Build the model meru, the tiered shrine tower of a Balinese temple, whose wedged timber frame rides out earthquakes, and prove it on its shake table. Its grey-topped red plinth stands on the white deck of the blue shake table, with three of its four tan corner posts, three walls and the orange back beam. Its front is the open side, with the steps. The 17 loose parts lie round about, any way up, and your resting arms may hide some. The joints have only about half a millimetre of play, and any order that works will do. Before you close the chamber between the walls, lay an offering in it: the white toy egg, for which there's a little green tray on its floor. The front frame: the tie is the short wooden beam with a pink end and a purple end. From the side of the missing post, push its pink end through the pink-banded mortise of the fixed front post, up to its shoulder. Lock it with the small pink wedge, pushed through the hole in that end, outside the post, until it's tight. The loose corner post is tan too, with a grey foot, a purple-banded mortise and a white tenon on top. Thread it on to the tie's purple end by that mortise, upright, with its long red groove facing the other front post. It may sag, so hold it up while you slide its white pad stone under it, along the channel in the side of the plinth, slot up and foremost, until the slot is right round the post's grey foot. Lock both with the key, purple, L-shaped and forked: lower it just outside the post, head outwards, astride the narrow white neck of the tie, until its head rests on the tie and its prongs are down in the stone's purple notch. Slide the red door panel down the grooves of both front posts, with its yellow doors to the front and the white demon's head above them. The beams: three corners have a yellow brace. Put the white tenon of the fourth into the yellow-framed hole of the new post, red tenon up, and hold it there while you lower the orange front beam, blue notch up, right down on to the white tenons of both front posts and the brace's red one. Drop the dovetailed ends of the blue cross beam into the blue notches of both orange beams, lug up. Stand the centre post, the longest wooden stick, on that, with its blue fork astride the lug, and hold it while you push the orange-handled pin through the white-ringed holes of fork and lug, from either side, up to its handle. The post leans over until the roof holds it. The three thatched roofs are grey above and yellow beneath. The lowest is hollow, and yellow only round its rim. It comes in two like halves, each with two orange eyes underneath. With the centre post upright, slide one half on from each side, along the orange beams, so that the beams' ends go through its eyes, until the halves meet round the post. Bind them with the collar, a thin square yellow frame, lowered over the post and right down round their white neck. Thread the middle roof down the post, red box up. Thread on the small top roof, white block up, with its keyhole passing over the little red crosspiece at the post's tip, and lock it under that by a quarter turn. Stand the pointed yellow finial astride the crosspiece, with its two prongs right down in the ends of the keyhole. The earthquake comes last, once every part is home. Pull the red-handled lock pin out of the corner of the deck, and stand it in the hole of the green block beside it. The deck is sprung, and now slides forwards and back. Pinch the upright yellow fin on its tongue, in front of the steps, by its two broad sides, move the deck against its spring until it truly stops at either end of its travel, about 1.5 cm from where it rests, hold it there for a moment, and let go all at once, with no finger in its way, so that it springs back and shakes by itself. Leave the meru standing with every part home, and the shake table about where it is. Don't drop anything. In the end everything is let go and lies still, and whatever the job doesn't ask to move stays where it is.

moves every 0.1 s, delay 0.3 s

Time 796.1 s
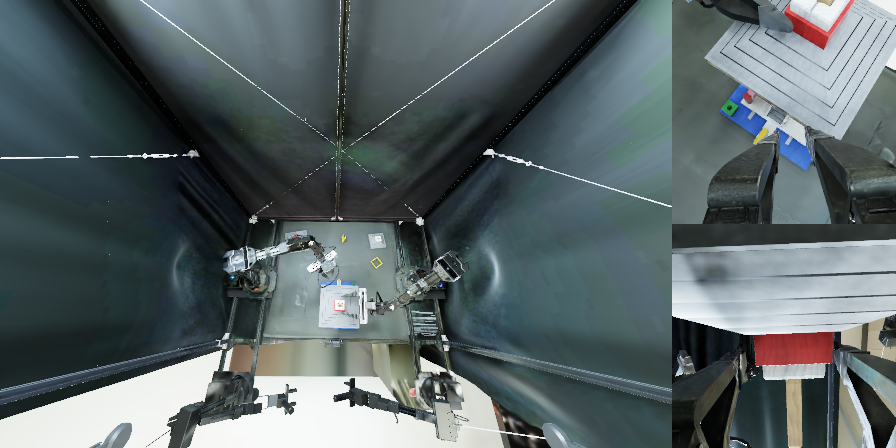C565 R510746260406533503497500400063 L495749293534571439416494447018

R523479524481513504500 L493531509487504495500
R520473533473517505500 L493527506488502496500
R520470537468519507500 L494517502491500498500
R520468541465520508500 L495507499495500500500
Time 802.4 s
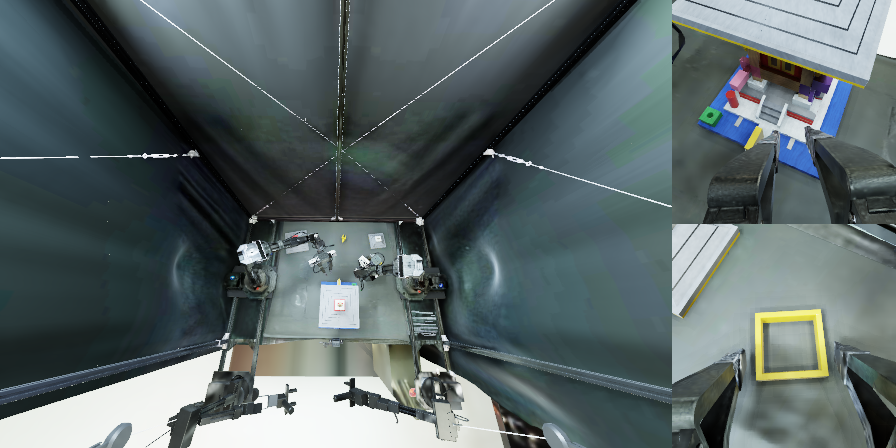C565 R569805325563565543556501417063 L493767298533553422409494458018

R506506503
R504504502
R502503501
R500502500
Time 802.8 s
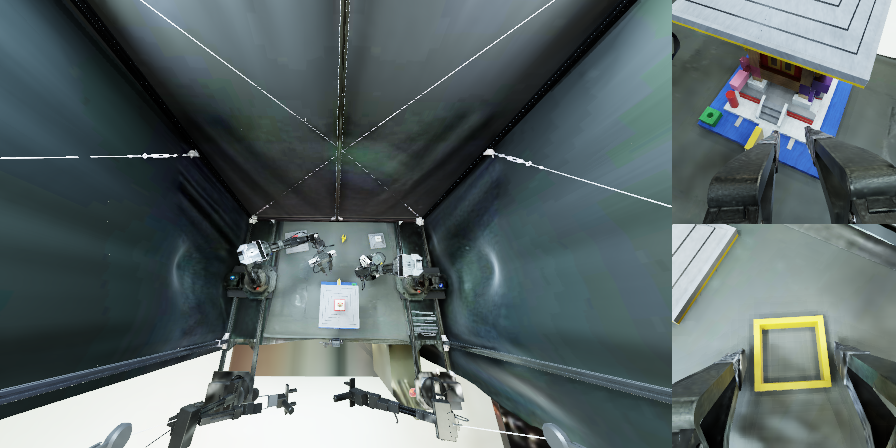C565 R570806326563565543556501417063 L493767298533553422409494458018

R501502501
R500502501
R500502501
R500502500500499499477
R500501500500500499477
R500501499500500499487
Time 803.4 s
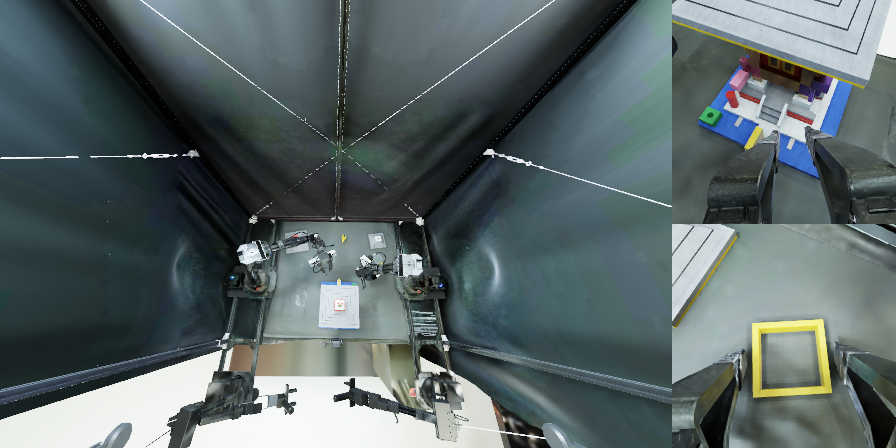C565 R571807327563565543556500417063 L493767298533553422409494458018

R500501499500500499488
R500501499500500500488
R499500499500500500488
R499500499
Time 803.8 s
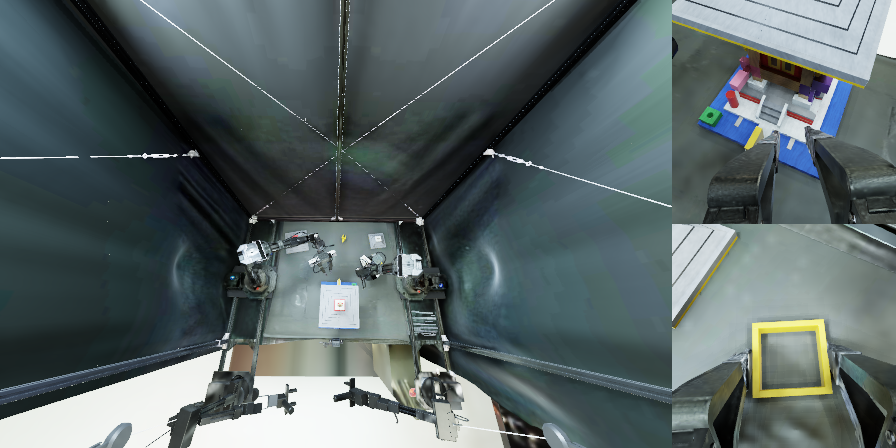C565 R571807327563564543556500417053 L493767298533553422409494458018

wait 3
R501492500500500499490
R501483500500500498490
R490475498496495501490
R477470496493490506490
R459469491489483512490
R447470486486477514490
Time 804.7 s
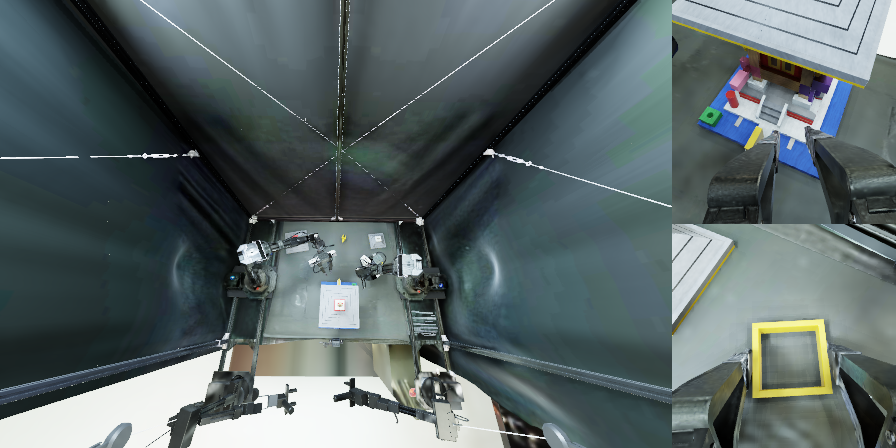C565 R572803327565563543557497418053 L493767298533553422409494458018

R439466482485472516490
R436462480486471517490
R438454477488469517490
R441450476490468517490
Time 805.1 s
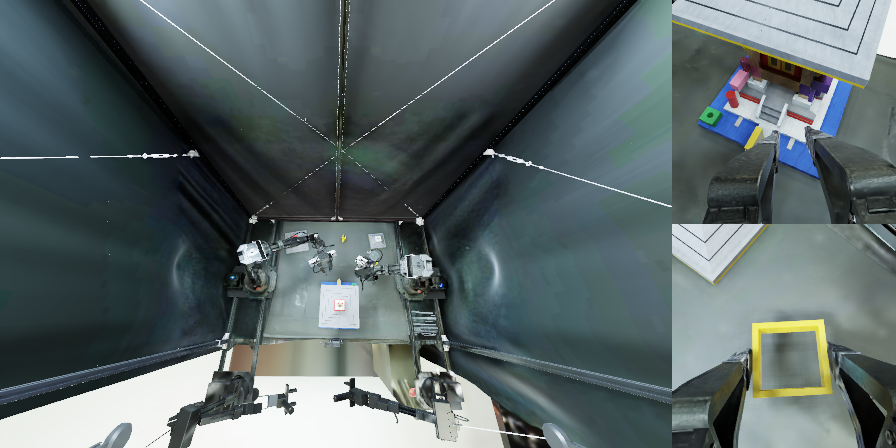C565 R557795323546577544576491436053 L493767298533553422409494458018

R445444474492468518490
R448440473493468518490
R453435472495468517490
R456432472497468518490
